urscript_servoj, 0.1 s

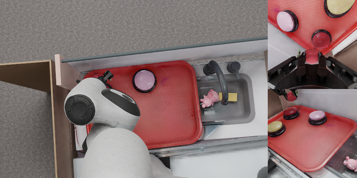R joints 2 -12 17 -174 -43 176 155, 316 142 165, 28 -1 -96, -64 75 -20, 32. Camera 208 23 1112, 9 1 -100, -4 -100 -1
servoj([0.0400, -0.2120, 0.2926, -3.0283, -0.7484, 3.0791, 2.7061])
rq_move(158)

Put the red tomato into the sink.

servoj([0.0393, -0.2172, 0.3028, -3.0301, -0.7486, 3.0797, 2.7245])
rq_move(254)
